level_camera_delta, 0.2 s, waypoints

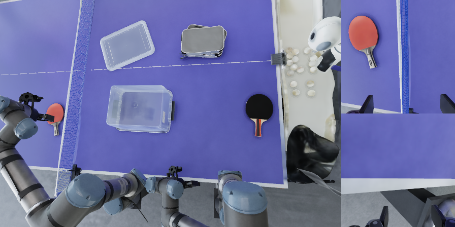R -93 1155 -204, 62 77 -12, 77 -58 26, 62. L -873 846 158, -26 97 -4, 97 26 -4, 87. Camera 1943, -20 96 19, 98 20 0

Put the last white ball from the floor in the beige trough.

R504541450507460475499 L500500500500500500501
